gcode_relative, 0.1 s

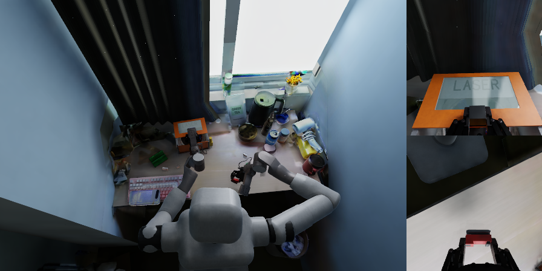R 330 -158 58, 2 35 -94, 37 87 33, 41. L 622 90 113, 93 12 -34, 12 -99 0, 24. Camera -105 27 1335, 50 -1 -87, -5 -100 -2

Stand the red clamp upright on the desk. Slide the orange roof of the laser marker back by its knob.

T1 G91 G1 X-2.2 Y17.8 Z0.2 A-1.6 B-6.6 C7.3 S34.2
T2 G91 G1 X6.7 Y0.7 Z0.0 A0.0 B0.0 C0.0 S17.9
